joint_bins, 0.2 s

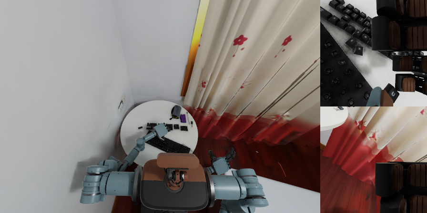R joints 88 -93 32 68 -98 -131 -38, 276 -411 142, 78 1 -62, -4 100 -2, 144, tips -79 -43 124, -125 -204 92, -100 -217 86, -14 -82 62, 6 -92 53. L joints -108 -92 -61 63 -104 -27 -56, 483 31 57, 22 20 -96, 82 -57 7, 17, tips -71 83 99, -70 111 106, -46 115 103, -12 82 61, 8 92 54. Camera -103 67 1176, 64 1 -77, 3 -100 1

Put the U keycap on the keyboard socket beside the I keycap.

128 128 128 128 128 128 128 253 128 128 128 128 128 128 128 128 128 128 128 128 128 128 128 148 151 136 166 131 134 112 26 128 128 128 128 128 128 128 128 128 128 128 128 128 128 128
